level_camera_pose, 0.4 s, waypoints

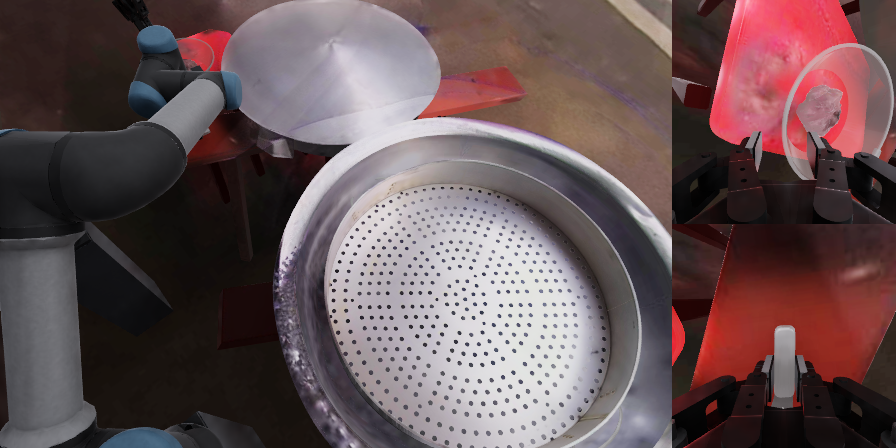R -384 874 766, -1 100 0, 53 0 -85, 16. L -539 761 1051, 38 89 -26, 73 -46 -51, 37. Camera 864, 0 88 48, 100 0 0
R404718442499600500553500415016 L365690513538589474573454449037

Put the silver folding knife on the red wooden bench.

R404719442500600500554500416034 L365690513537589474573454449037
